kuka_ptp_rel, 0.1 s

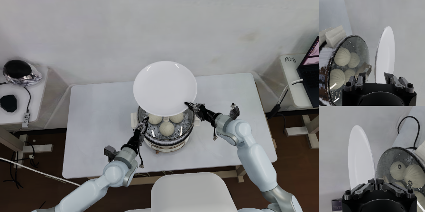R joints -47 48 18 110 142 -17 42, 570 -131 322, 70 62 -37, -26 -26 -93, 7. L joints 43 -38 11 -136 -132 -34 -37, 481 58 345, 83 -42 -36, 33 -16 93, 46. Camera 0 18 1390, 47 -2 -88, -8 -100 -2

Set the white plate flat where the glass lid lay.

R: PTP_REL {A1 0.28, A2 0.00, A3 -0.11, A4 -0.43, A5 0.22, A6 -0.76, A7 -0.06}
R: GRIP(0.0)
L: PTP_REL {A1 1.69, A2 -1.36, A3 -1.97, A4 0.00, A5 1.71, A6 1.48, A7 -1.50}
L: GRIP(44.9)
